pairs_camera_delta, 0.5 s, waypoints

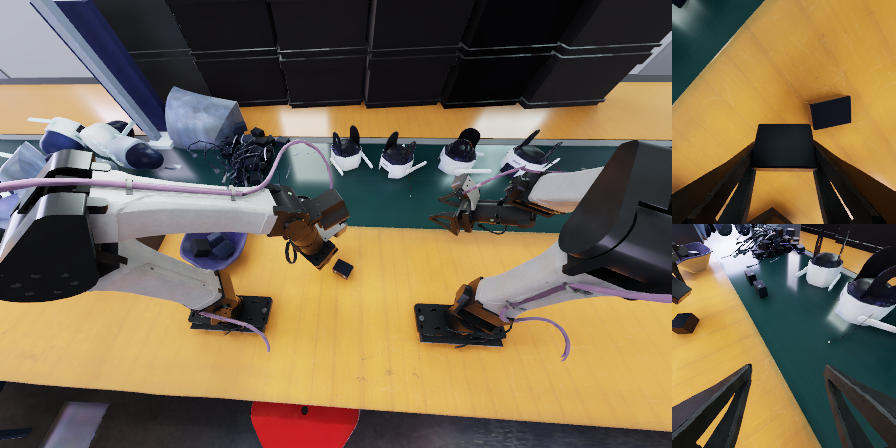R 292 -43 591, -70 -12 71, 56 -70 44, 72. L -44 82 569, 16 42 89, 74 55 -39, 52. Camera 594, -3 -55 -84

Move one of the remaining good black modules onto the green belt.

R: position x=+0 y=+0 z=+0 rotation rx=-0.1 ry=-0.1 rz=+0.0 grip=+1 | L: position x=+13 y=-46 z=+16 rotation rx=+17.4 ry=+15.4 rz=-5.8 grip=-10
